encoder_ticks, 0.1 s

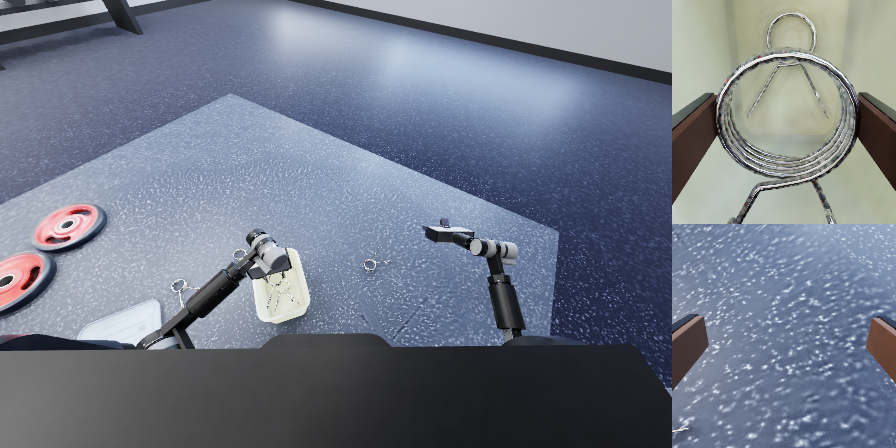R joints 110 -78 -87 -77 17 52 -7, 690 -456 233, 72 2 -69, 1 -100 -2, 74. L joints -98 -100 136 -90 2 102 -64, 485 200 183, 1 0 -100, 31 -95 0, 59. Torso joints 173. Base. Camera 136 -1 1028, 58 -3 -81, -1 -100 3
3294,1165,1056,1170,2243,2635,1966,74,935,907,3591,1030,2069,3209,1315,59,173,0,0,2048

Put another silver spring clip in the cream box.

3294,1165,1056,1170,2243,2635,1966,74,933,910,3608,1116,2060,3121,1297,18,173,0,0,2048
